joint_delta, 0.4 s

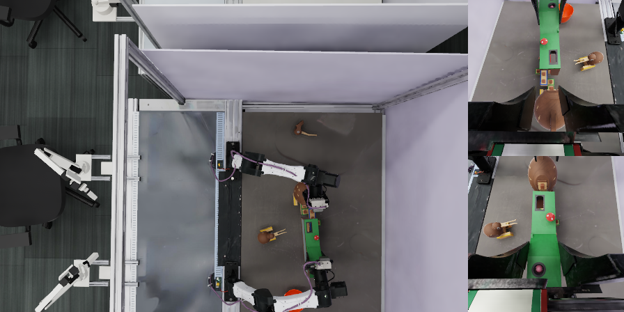R joints 9 117 111 -77 -59 -82, 387 -119 190, -8 86 -51, 100 8 -2, 64. L joints -11 103 92 -50 59 58, 377 103 210, 7 -89 -45, -100 -9 1, 48. Camera 56 289 2009, -3 2 -100, 100 1 -3

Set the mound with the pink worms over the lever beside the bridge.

R498497414595508495459 L500500500500500500501
